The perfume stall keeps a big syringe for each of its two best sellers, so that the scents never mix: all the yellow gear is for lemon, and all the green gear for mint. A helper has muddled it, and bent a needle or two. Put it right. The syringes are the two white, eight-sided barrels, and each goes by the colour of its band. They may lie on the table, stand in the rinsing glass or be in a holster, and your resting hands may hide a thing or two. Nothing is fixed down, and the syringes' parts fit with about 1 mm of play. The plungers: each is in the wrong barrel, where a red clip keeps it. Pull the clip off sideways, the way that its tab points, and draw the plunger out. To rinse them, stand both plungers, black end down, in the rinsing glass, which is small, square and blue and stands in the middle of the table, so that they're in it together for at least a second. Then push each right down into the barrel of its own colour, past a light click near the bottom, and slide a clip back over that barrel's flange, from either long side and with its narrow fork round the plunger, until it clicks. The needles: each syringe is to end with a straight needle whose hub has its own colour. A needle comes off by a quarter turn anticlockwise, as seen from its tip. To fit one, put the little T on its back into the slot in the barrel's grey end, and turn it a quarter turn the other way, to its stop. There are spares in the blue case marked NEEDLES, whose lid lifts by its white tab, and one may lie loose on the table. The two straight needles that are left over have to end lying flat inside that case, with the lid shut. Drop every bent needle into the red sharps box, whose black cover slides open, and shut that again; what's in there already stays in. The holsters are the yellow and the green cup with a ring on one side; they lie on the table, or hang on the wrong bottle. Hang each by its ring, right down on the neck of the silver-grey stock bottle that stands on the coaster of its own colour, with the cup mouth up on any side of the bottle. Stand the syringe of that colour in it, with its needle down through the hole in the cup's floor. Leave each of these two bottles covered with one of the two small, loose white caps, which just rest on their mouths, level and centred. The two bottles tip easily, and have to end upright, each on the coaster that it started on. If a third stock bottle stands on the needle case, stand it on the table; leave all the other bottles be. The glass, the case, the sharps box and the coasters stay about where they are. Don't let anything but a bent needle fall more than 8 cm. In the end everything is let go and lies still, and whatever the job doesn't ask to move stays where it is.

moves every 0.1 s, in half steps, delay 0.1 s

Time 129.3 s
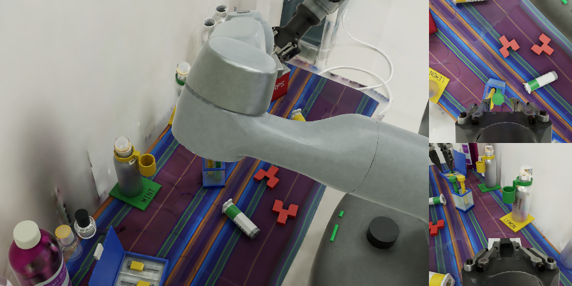C552 R526750497434557452441499581018e649655516 L506738431489599506531509405035e503618350

R530502522
R527502520
R522502515
R516502511
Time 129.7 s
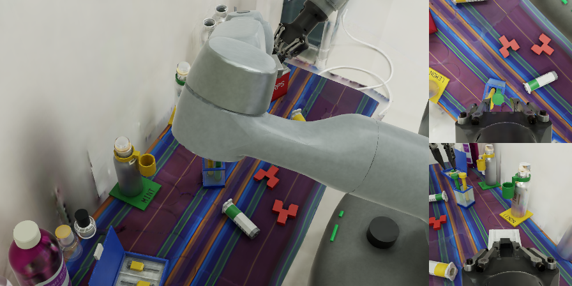C552 R531750500433557452441499581018e652654515 L506738431489599506531509405035e503618350

R514502509
R513502509
R513502509
R513502509
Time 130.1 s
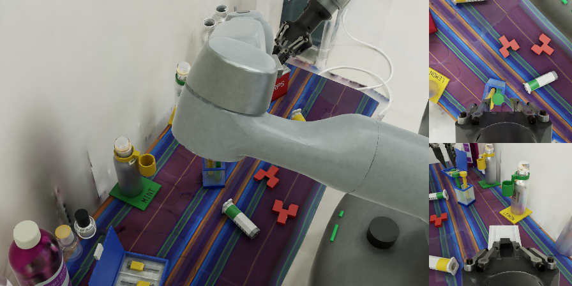C552 R533750502433557452441499581018e653654515 L506738431489599506531509405035e503618350

R513502509
R509502506
R505502503
hold
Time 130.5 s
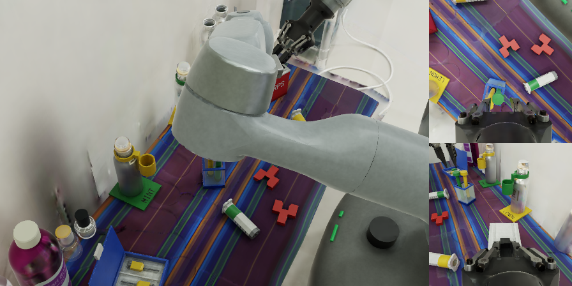C552 R534750503433557452441499581018e654654515 L506738431489599506531509405035e503618350

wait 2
R502502500500500500514 L494496501502496498500
R502502500500500500513 L486490499505490495500
R505498503500500500512 L472480496510480490500
R505494503 L460472496515474485500
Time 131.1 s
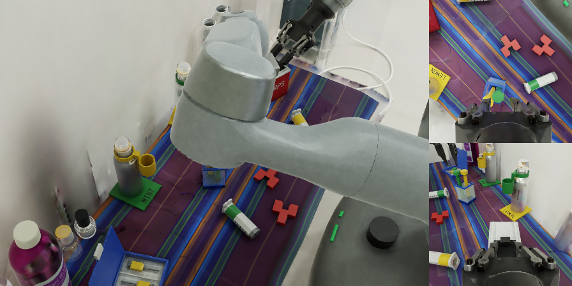C552 R535750503434558452441499581028e654653515 L505737431491599507536510407035e503619346

R512486511 L452468496518470483500
R516478513 L450468496518468483500
R521472518 L450470496518468483512
R521470518 L448474494518468483512
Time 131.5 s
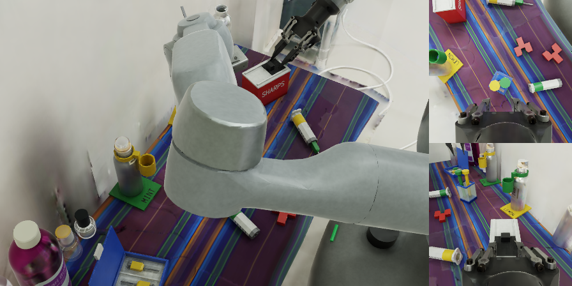C552 R539748505434558452441500581030e657652514 L496731430501598518556515418036e501622333

R510480512 L446476493518468483509
R500490502 L444478493517466485500
R495494497 L442482494515466485500
R495494497 L444484493515466485500
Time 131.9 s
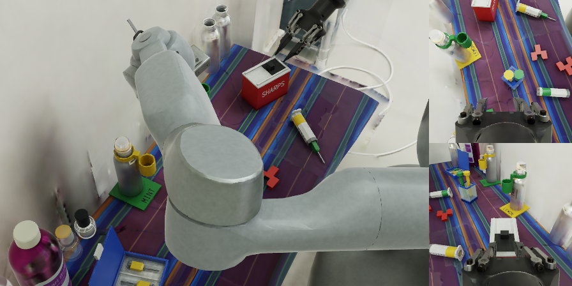C552 R541746507434558452441500581030e660651514 L486726428507595531575516436047e501626322

R494494499 L440486492517466487500
R494494499 L440488492517464487500
R494494499 L441494490515464485500
R494494499 L441494490515466487500
